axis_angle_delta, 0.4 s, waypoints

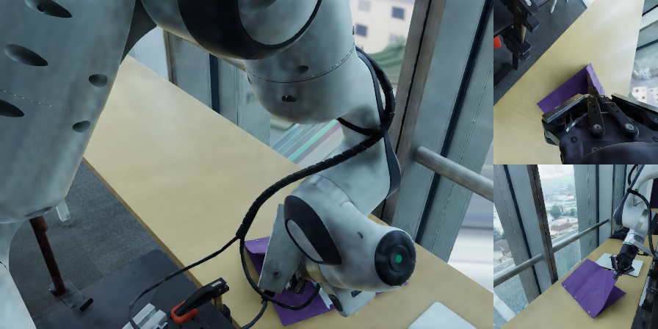R 494 126 124, 16 71 -69, 67 43 60, 2. Camera 46 -318 797, 50 63 -59, 78 -62 0

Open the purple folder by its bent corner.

position: -0.2 0.0 0.2; rotation: -0.77 0.46 0.45 0.6; gripper: 0.0
